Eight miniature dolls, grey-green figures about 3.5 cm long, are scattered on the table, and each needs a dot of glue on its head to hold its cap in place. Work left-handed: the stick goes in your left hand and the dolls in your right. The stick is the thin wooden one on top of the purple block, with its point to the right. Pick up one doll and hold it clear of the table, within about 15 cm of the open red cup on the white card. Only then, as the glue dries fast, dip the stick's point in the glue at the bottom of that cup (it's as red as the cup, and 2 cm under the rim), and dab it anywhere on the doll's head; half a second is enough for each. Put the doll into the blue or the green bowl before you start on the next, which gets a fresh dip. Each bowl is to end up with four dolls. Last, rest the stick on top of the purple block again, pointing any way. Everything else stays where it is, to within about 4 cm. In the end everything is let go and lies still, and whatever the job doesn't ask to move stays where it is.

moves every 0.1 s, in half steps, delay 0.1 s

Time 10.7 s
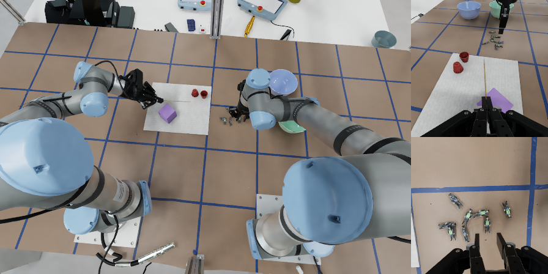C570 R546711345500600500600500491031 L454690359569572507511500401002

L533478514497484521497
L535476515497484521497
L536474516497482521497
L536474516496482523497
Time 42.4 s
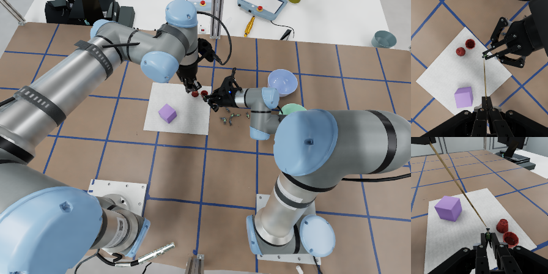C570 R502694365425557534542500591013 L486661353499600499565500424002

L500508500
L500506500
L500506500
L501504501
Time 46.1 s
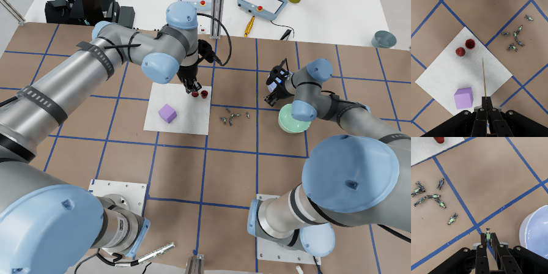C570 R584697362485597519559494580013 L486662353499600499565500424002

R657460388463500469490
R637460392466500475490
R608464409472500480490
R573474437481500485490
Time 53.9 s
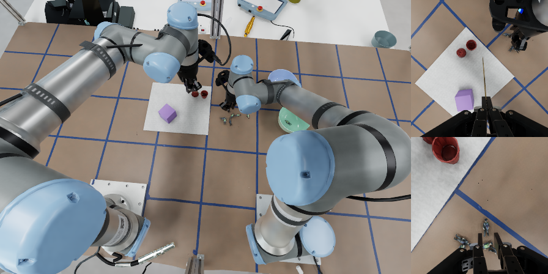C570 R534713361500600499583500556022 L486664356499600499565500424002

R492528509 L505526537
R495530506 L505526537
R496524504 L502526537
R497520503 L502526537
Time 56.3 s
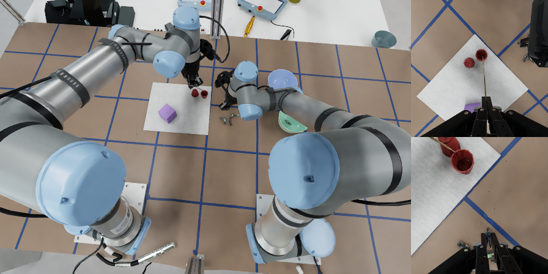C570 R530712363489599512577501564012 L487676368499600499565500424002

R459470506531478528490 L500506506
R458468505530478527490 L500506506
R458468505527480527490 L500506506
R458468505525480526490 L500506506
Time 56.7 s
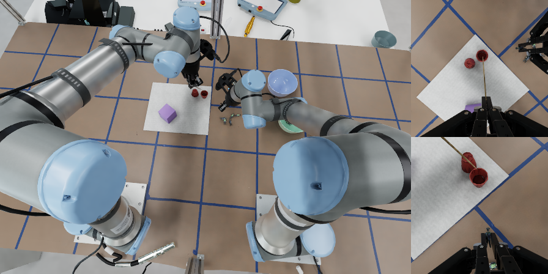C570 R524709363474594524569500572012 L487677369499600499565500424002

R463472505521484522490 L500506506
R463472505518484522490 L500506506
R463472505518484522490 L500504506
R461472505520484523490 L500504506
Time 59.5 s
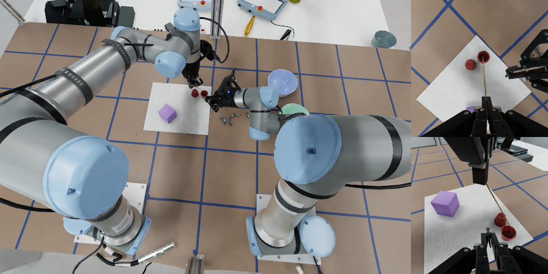C570 R504696365430563535545500589012 L487678370499600499565500424002

R493494502503498505490
R493494502502498507490
R495494503502498507490
R495494503502496507490
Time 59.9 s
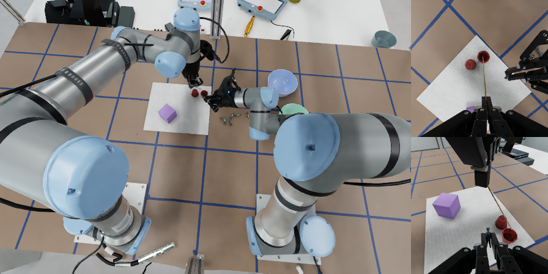C570 R503695365428560535543500590012 L487678370499600499565500424002

R495494503503496505490
R495494503503498505490
R497494503
R499496501
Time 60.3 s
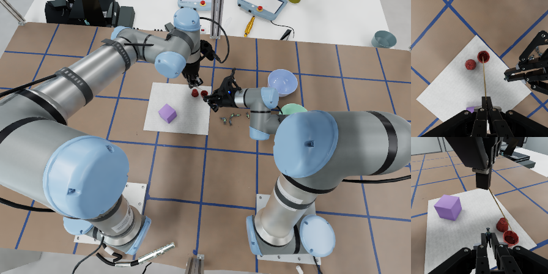C570 R502695365426558534542500591012 L487678370499600499565500424002

hold
hold
hold
hold
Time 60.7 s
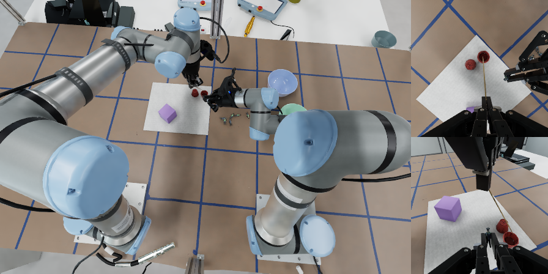C570 R502694365426557535542500591012 L487678370499600499565500424002

hold
L500508500
L501516501
L501524501
L501530501
L500532500
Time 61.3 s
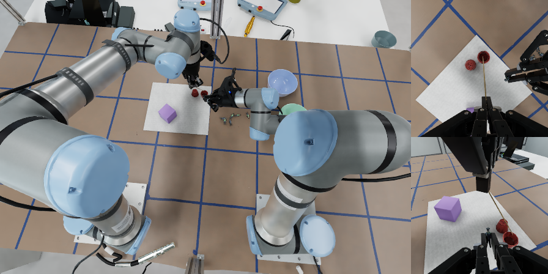C570 R502694365426557535542500591012 L487680370499600499565500424002

L500534500
L500534500
L500536500
L500536500
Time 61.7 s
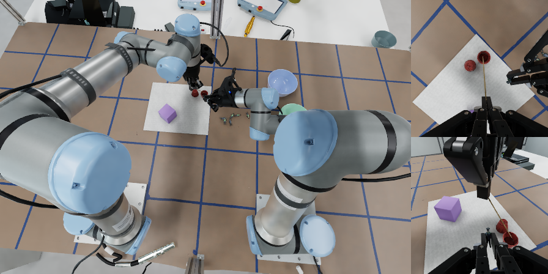C570 R502694365426557535542500591012 L487683370499600499565500424002

L500534500
L500528500
L500520500
L500512500
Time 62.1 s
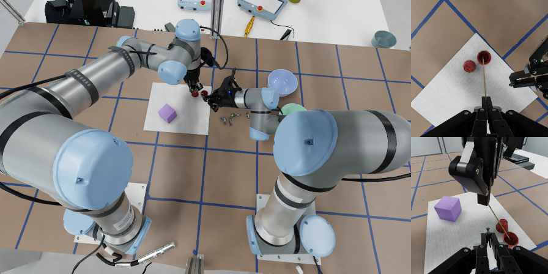C570 R502694365426557535542500591012 L488688370499600499565500424002

L500508500
L500504500
hold
L500474500
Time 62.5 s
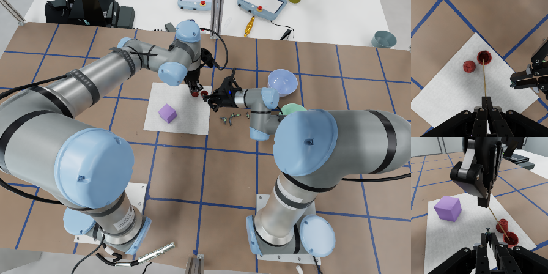C570 R502694365426557535542500591012 L488688370499600499565500424002

L500448500
L495406479
L489370461
L481356429
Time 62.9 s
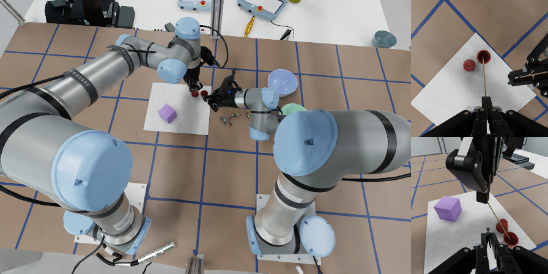C570 R502694365426557535542500591012 L487682369499600498565500424002

L475350402
L478386416
L480406420
L481422429
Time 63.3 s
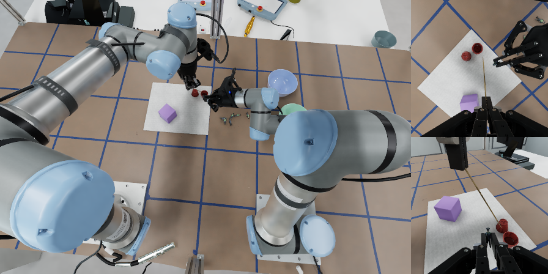C570 R502694365426557535542500591012 L485668360499600499565500424002

L486444447
L490462464
L495476479
L497486489
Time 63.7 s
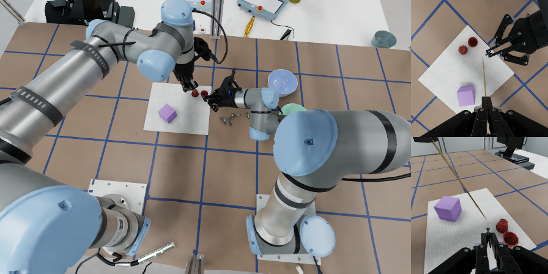C570 R502694365426557535542500591012 L483661354499600499565500424002

L500492494
L500494497
hold
hold
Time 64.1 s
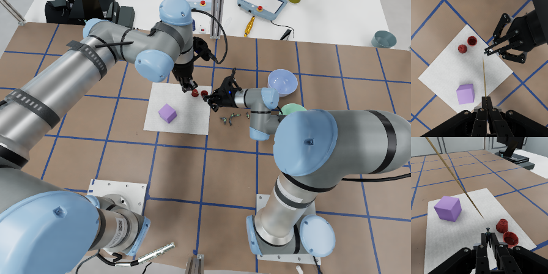C570 R502694365426557535542500591012 L483659353499600499565500424002

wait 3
L503502503
L506504503
L509506502
L509506502
L510506501
L508506500
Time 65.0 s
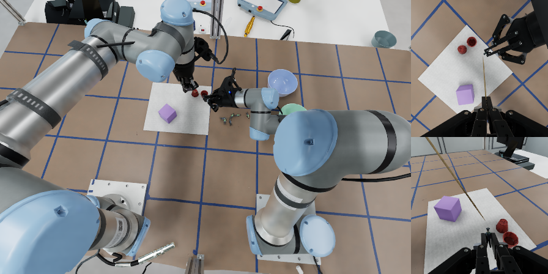C570 R502694365426557535542500591012 L484660353499600499565500424002

L506504500
L506504500
L506504500
L506504500
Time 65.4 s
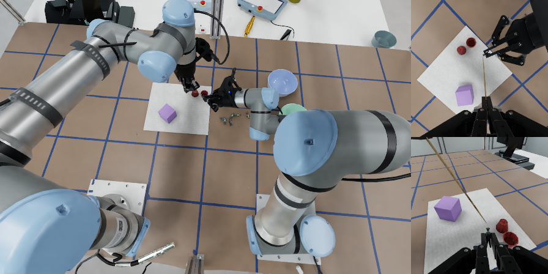C570 R502694365426557535542500591012 L484660353499600499565500424002

L506504500
L506506500
L504506498
L504506498
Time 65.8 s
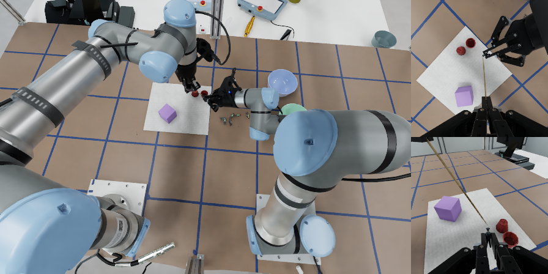C570 R502694365426557535542500591012 L485660353499600499565500424002

L501508499
L501508499
L500510497
L500510497
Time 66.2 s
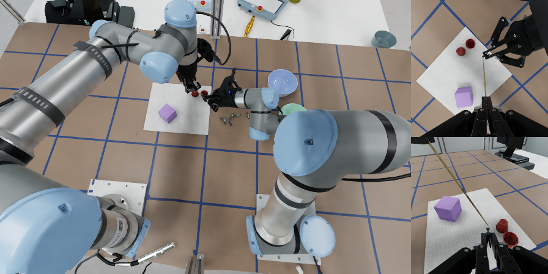C570 R502694365426557535542500591012 L486661353499600499565500424002

L500510497
L498510496
L498510496
L498508496
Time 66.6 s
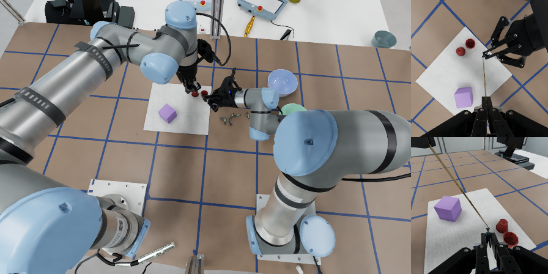C570 R502694365426557535542500591012 L486662353499600499565500424002

L498506496
L500504497
L500504497
L500504497
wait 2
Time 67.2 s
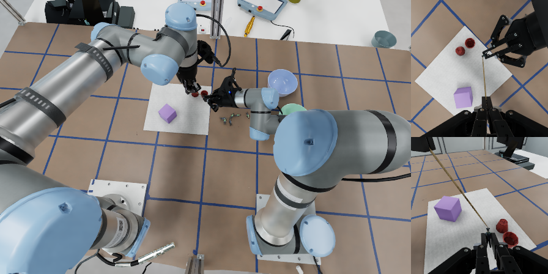C570 R502694365426557535542500591012 L485662353499600499565500424002

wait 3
R509502505500500497490
R535506518497506492490
R577512534492512482490
R630520550489522471490
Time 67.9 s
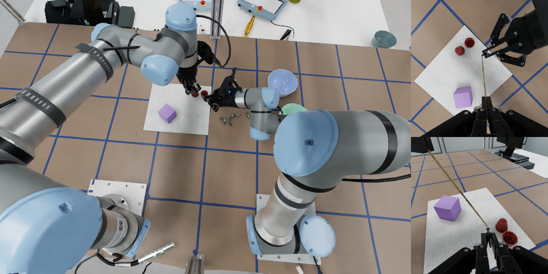C570 R504695366427559535543500590012 L485663352499600499565500424002

R684524555482530460490
R734526551476534449490
R778524532470538441490
R725518516473528452490
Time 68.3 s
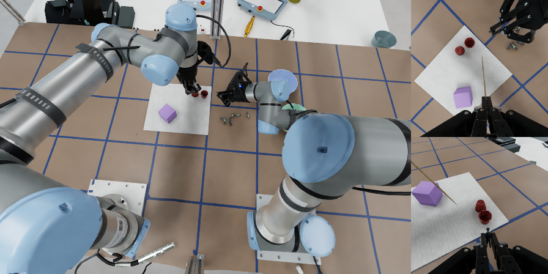C570 R523697372440571538553499585012 L485663352499600499565500424002

R745512491468528449490
R760502459463526448490
R707500460469520459490
R727490432463520454490
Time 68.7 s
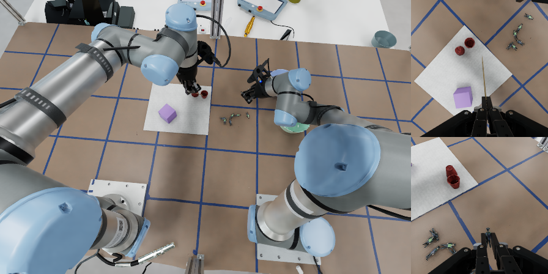C570 R557699372465588533563496577012 L486663352499600499565500424002

R734480407458520454490
R685480419465514464490
R691470398461514462490
R682464384461512465490
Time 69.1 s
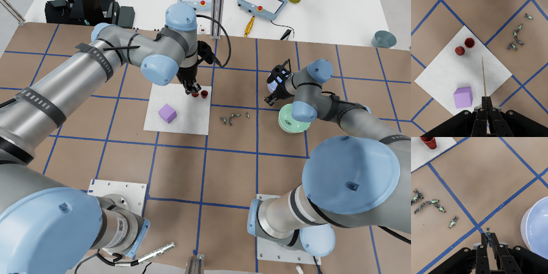C570 R582697362483596520568497573012 L486663352499600499565500424002

R674458374460510467490
R655456378462508471490
R618464402471506479490
R577474432479504487490
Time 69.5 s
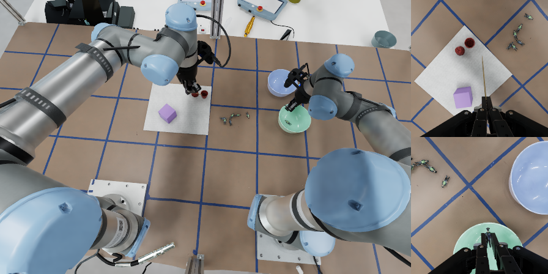C570 R600693350495600507571498571012 L486663352499600499565500424002

R545484459488502492490
R524492479493500496490
R512496489
R507498495
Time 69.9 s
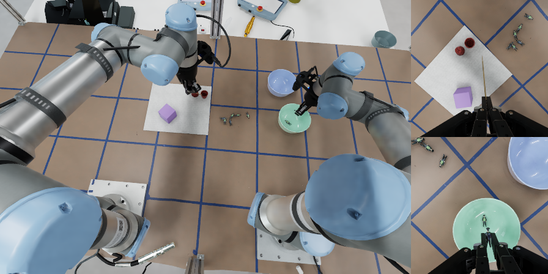C570 R607691344500600500571500570012 L486663352499600499565500424002

R503498497
hold
hold
hold
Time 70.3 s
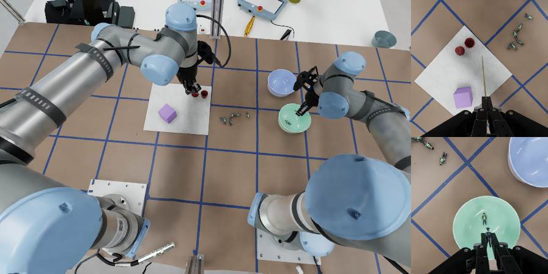C570 R607690343500600499571501570012 L486663352499600499565500424002

hold
R500512500500504500490
R500522500500508500490
R500532500500512500490
R500540500500514500490
R500542500500516500490
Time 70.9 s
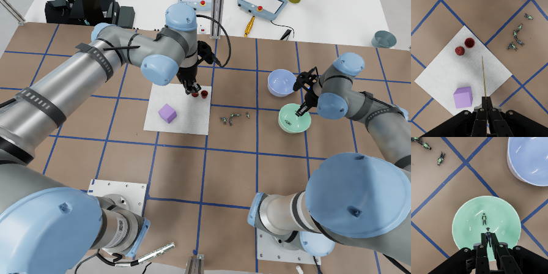C570 R608692343500600500573500568012 L486663352499600499565500424002

R500544500500516500490
R500544500500516500490
R499546499500516500490
R499546499500518500490
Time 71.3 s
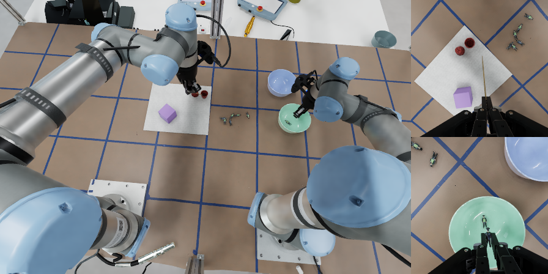C570 R608697343500600500577500564012 L486663352499600499565500424002

R499546499500518500490
R499546499500518500490
R499544499500516500490
R499544499500516500490
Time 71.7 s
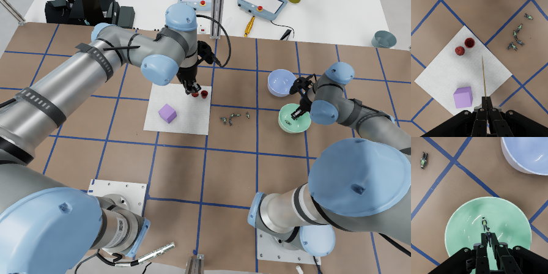C570 R608702343500600500582500557012 L486663352499600499565500424002

R499544499500516500490
R499546499500516500490
R499546499500516500490
R499546499500516500490
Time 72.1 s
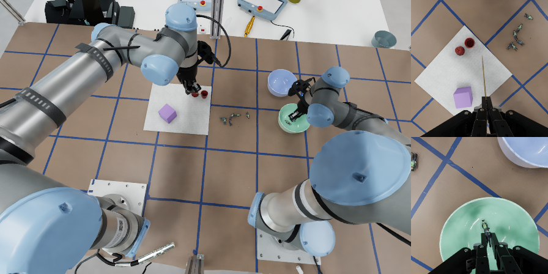C570 R608707343500600500586500551012 L486663352499600499565500424002

R499544499500516500490
R499534499500512500519
R499522499500508500519
R499486499499510501519
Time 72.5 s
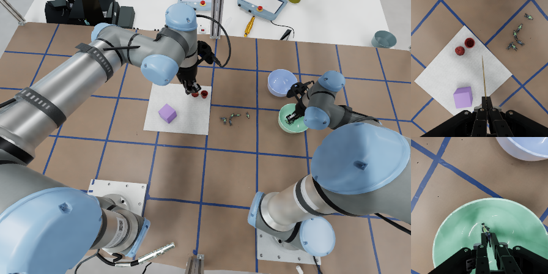C570 R608712343500600500589500546012 L486663352499600499565500424002

R499454499499514501519
R484408499499518501513
R469370502500522500500
R456366501500522500500
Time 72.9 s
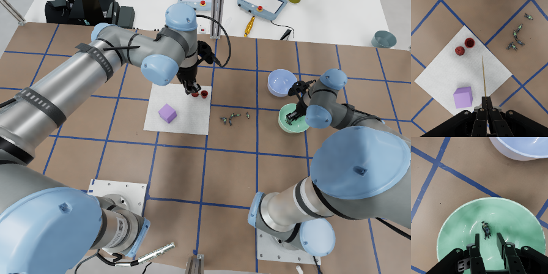C570 R607707343500600499591500542030 L486663352499600499565500424002

R448374501500524500500
R457410499500518500500
R470442500500512500500
R482470500500506500500
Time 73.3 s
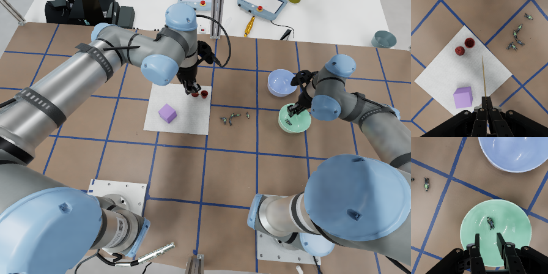C570 R602692343500600499594500534031 L486663352499600499565500424002

R490486499
R494494500
hold
hold
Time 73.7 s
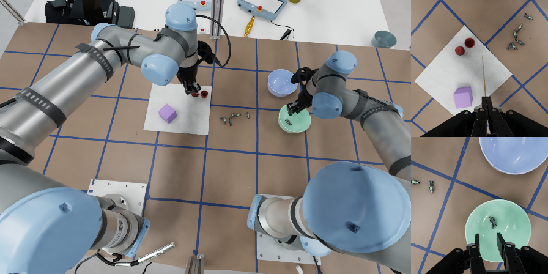C570 R601690343500600499595500532031 L486663352499600499565500424002

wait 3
R492504503500502500500
R465514509500504500500
R425528518500508500500
R378544525500514500500
R330560525500518500500
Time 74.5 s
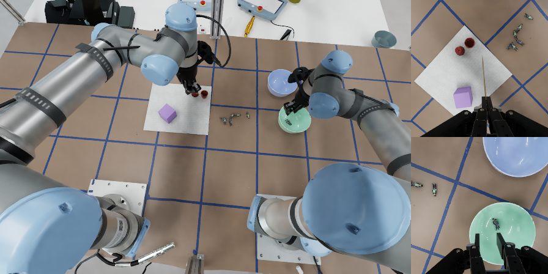C570 R595691345500600500595500530031 L486663352499600499565500424002

R289574520500522500500
R261582509500524500500
R310566502500518500500
R304568488500518500500
